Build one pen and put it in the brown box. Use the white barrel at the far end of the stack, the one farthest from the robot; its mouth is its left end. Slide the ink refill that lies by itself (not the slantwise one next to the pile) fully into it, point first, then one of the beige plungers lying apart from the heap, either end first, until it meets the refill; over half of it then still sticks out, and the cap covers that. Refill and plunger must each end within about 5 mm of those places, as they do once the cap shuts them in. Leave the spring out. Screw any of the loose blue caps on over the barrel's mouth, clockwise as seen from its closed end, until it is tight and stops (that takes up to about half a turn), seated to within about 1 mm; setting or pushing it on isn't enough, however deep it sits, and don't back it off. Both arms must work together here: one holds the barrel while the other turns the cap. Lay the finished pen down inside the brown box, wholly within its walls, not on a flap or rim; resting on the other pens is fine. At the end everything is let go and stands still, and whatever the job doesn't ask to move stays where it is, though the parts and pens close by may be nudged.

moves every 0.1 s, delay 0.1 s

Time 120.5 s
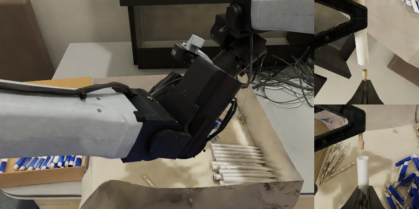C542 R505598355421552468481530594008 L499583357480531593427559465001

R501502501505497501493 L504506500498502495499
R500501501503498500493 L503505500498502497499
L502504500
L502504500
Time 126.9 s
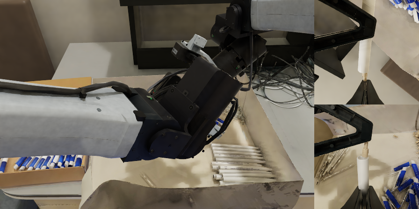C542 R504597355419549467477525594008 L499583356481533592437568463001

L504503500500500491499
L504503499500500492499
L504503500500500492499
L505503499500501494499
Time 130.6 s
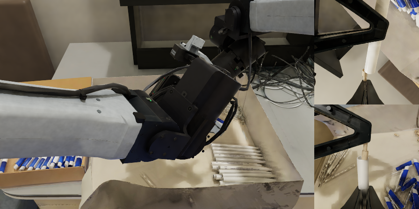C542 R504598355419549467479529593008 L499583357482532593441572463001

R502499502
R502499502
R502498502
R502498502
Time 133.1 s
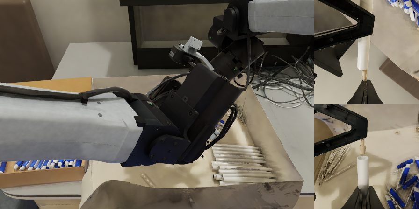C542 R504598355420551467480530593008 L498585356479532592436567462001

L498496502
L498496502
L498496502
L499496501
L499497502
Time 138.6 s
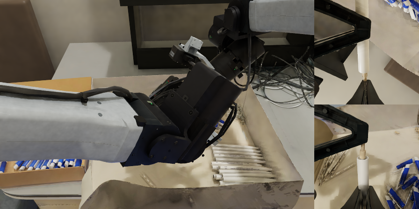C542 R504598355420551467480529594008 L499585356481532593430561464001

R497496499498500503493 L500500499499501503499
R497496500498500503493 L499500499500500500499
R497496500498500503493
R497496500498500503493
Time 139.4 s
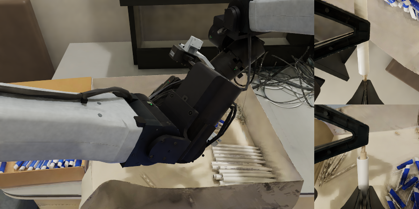C542 R504598354420550467480529593008 L499585356481532593429561465001

R498498500
L499503500
L499503500
L499503499
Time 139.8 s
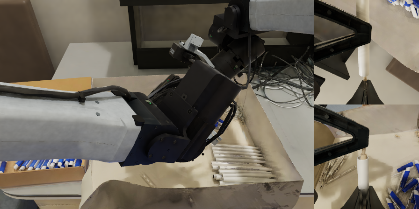C542 R503597354419549467480530593008 L499584356481532593429561465001

L499503499
R499502500 L499503499
R499502500 L499503499
R500502500 L499504499
R500502501 L499504500
R500503501 L499504500
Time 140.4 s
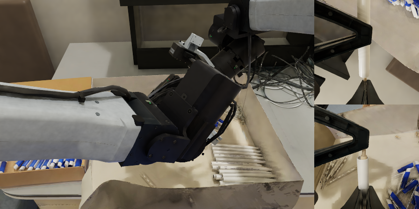C542 R503596354419548467479530593008 L499584356482532593429562465001

R500503501 L499502499499500501523
R500503500 L500501499500500500523
R501504501 L502497488500500500517
R501505501 L505491478
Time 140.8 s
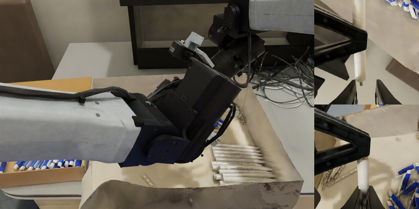C542 R503596354418547466479530593008 L499585355481532593429561465022

R503505503501501499493 L506490475500499493500
R505504505 L506491476499498486500
R508503507502502500493 L501500488496496479500
R509501509502502500493 L498509497493496473500
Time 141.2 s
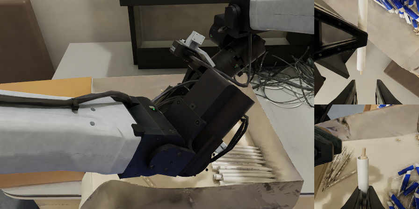C542 R503595355418546467480531593008 L501583348485535592433565464022

R510500509502503500493 L500514502492496468500
R509499509502502501492 L501515505491495465500
R510499509502502501493 L503511508491493462495
R510498509502503501492 L507508509491493460495
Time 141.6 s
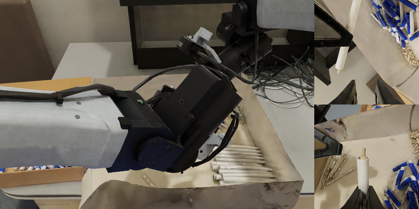C542 R506594357416544470482530594008 L500587349492546588454577455022

R510499509502503501493 L507508508491492460500
R510499508502503501493 L507509507490492461500
R509499507502502501493 L507509506489492462500
R509498507503502501492 L508507506489491462500
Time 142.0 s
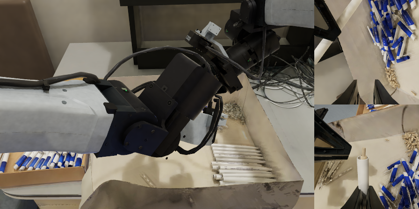C542 R509593360414542473485530594008 L500591351502558582485581443018

R508498506503502501492 L509505507489490462500
R508498506503502501493 L510504507488490461500
R508497506503501500493 L509504507488490462500
R507497505503501500493 L509504506487489462500
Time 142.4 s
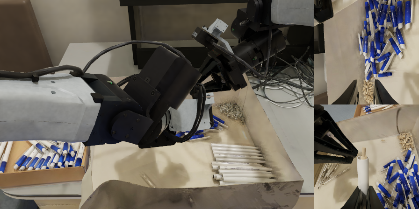C542 R511592362412540475486529595008 L499595353513566574517572432018

R507497505503501500493 L510502506486489463500
R506499504 L511501507486489463500
R506500504502501500493 L511500507485489464500
R506499504 L510501506485488465500
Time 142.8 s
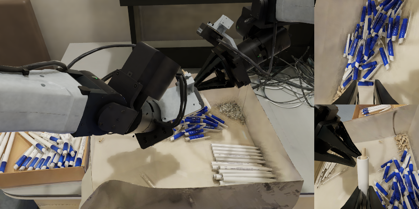C542 R513590363411539477487528595008 L498599355525572565545550426018

R505501503 L511500506485489467500
R504502502 L511501505486490469500
R502504501 L511503505487491473500
R502505500 L510507505488492475500
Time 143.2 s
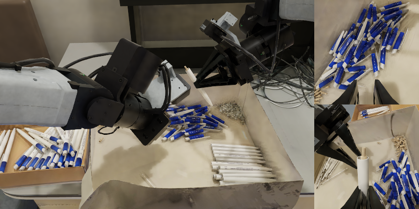C542 R514589364410538478488527596008 L497602356538573557565523427018

R502505500 L509514505489494479500
R502505500 L508523505490495482500
R502505500 L508529505494497488500
R502505500 L508534504496499492500
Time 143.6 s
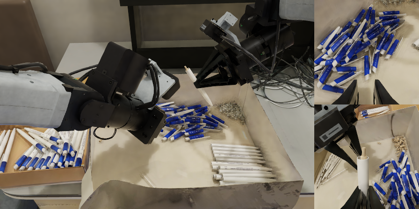C542 R514589364410538478488527596008 L497605356546572552573502432018

R502505500 L508531504499500495500
R502505500 L507525506500500496500
R502505500 L507518508502500497500
R501505500 L507515508502500497500
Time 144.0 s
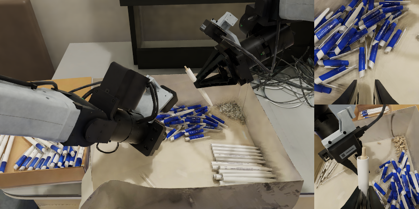C542 R514589364410538478488526596008 L497614355548572549574497433018

R501505500 L504513505501500499500
R501504500 L501513503500500501500
R501504500 L501512503
R501504500 L501511503
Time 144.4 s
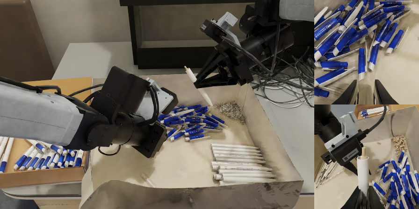C542 R514589364410538478488526596008 L498615356549572550574497433018

R501504500 L501511503
R501504500 L501511503
R501504500 L501511503
R501503500 L501511503
L501509503
L502504503
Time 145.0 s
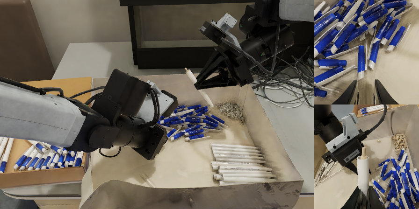C542 R514590364411540478488526596008 L497618356548573549574497433018

L502498504
L502496503
L502496503
L502496503
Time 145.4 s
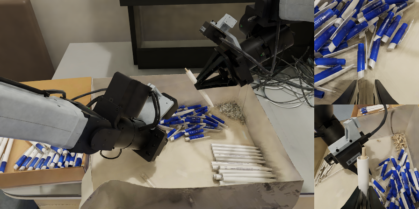C542 R514590364411540478488526596008 L498619356548573549574497433018

L502497502
L502497502
L502497502
L502497502
L502497502
L502497502
L501505505
L501514508
L501518509
L500517509
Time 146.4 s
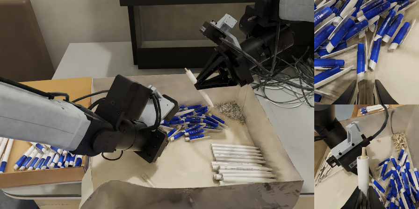C542 R514590364411540478488526596008 L498622357548573549574497433018

L498511506
L495514500
L493517496
L492519493497499503500
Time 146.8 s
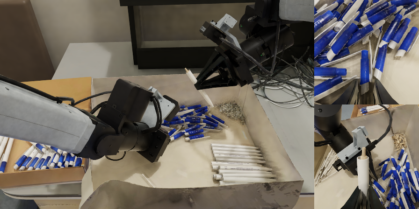C542 R514590364411540478488526596008 L499623360549570552574498433018

L492518493496499503500
L492517492496500504500
L494511494495500504500
L495506496495500504500
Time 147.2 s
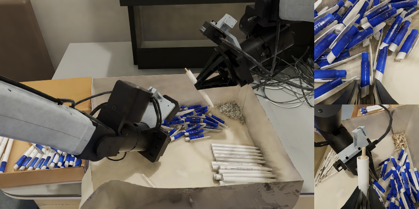C542 R514590364411540478488526596008 L499623360550568553574498433018

L496506496495500504500
L495506496495500503500
L495506496496500503500
L496506496497500502500
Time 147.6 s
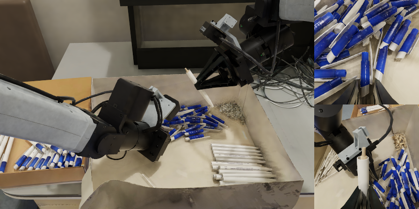C542 R514590364411540478488526596008 L499623360549570552574498433018

L495506496497500503500
L495506497497500503500
L495506496497500502500
L496506496497500502500
L496506496497500502500
L495506496497500503500
L495506497497500502500
L495506496497500502500
L495506496497500502500
L495499496497500503500
L494493495497499503500
L495493495497500503500
L495493496498500503500
L496497496498500502500
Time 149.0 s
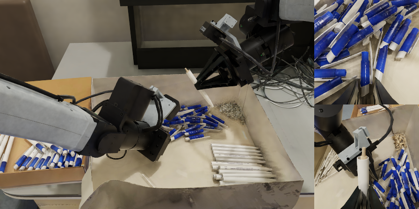C542 R514590364411540478488526596008 L499623360549571551574498433018

L496501497
L496504496
L496506496
L496505496
L496504497
L496504497
L496505497
L496505497
L496504497
L496505497
L496504497
L496504497
L496504497
L496505497
L496505497
L496504497
L496505497
L496504497
L494494495
L492483493
L493484493
L494485494
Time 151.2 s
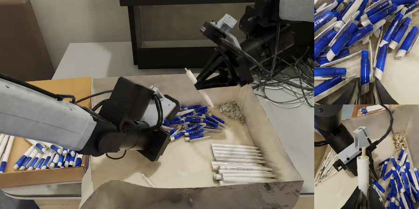C542 R514590364411540478488526596008 L499623359548572550574498433018

L496492497
L497499499
L498502499
L498505500
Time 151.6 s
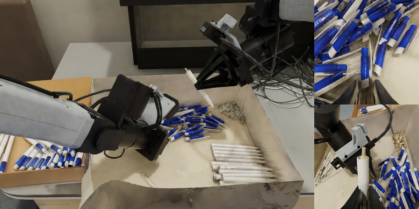C542 R514590364411540478488526596008 L498622359548572550574497433018

L498507500
L497509499
L497509499
L497507499
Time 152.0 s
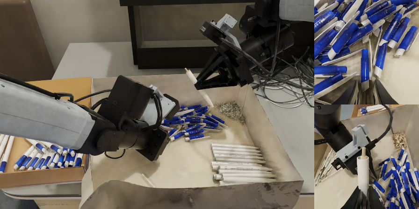C542 R514590364411540478488526596008 L499622359548572550574497433018

L498504499
L498503499
L497503499
L497503499
L497503499
L497503499
L497503499
L498503499
L498503499
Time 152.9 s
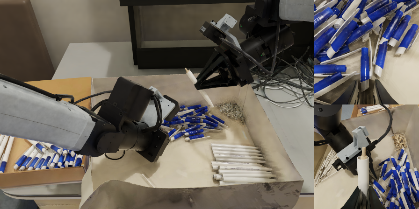C542 R514590364411540478488526596008 L499623359548572550574498433018

L498503499
L498503499
L498503499
L498503499
L499503499
L499503500500500500500
L499503500500500500481
L499503499500500500481
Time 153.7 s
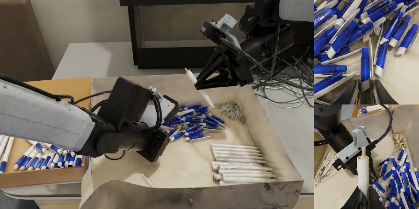C542 R514590364411540478488526596008 L498623359548571551574498433013

L500503499499500500493
L501503498499500500494
L501503498499500500494
L501503498
L501503498
L501503498
L501503498
L501503498
L500503498
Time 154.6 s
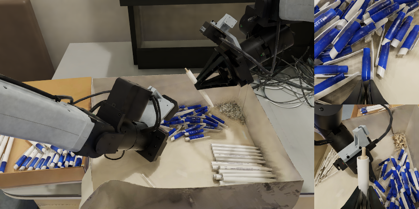C542 R514590364411540478488526596008 L498623360548571552574498433007

L500503498
L500503498
L500503498
L500503498
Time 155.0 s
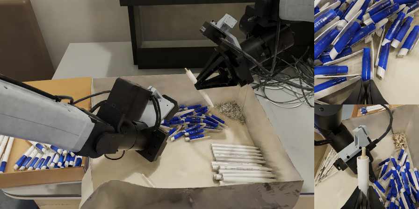C542 R514590364411540478488526596008 L498623360548571552574498433007

L500503498
L499503498
L499503498
R498501499501500499493 L497494496
R496502498502499498492 L495485494
R494503497503497497493 L493476492
R493501497505496497492 L491468489
R490502495506495495493 L490454490503502505494
